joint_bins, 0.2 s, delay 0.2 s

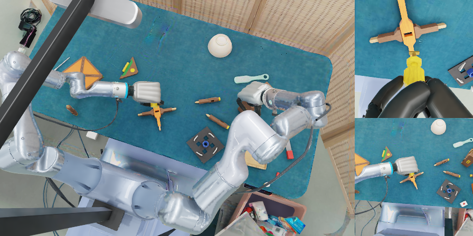R joints 90 -44 -50 -63 -134 70 69, 384 -323 292, -52 -6 -85, 51 77 -37, 33, tips -22 89 120, -41 115 146, -39 76 93, -50 75 74, -64 75 60. L joints -57 -75 -11 -95 98 31 16, 347 29 141, -21 -22 -95, 35 -93 13, 26, tips 11 95 120, 34 113 148, 30 72 85, 43 79 70, 57 75 56. Camera 7 -193 1224, 28 10 -95, 34 -94 0

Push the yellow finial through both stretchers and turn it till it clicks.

128 127 128 128 129 128 128 93 128 128 128 128 128 128 128 128 128 128 128 128 128 128 128 118 121 135 146 130 124 92 0 128 128 128 128 128 128 128 128 128 128 128 128 128 128 128
